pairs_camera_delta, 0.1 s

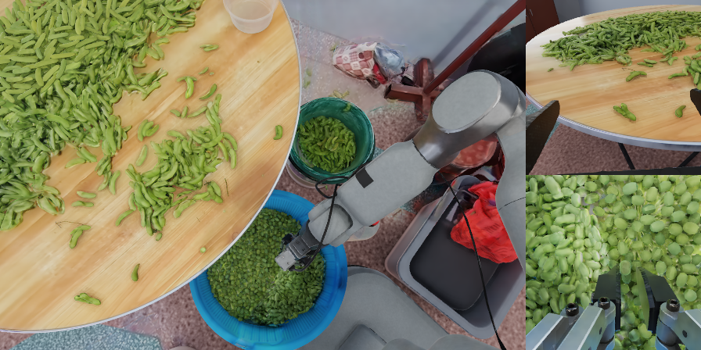R 59 244 983, -30 44 85, -63 -75 17, 17. L -308 344 547, -51 -73 46, 85 -51 12, 100. Camera 1517, 1 -22 -97

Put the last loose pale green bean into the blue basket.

R: position x=+1 y=+1 z=+0 rotation rx=+0.0 ry=+0.0 rz=+0.1 grip=+4 | L: grip=+1
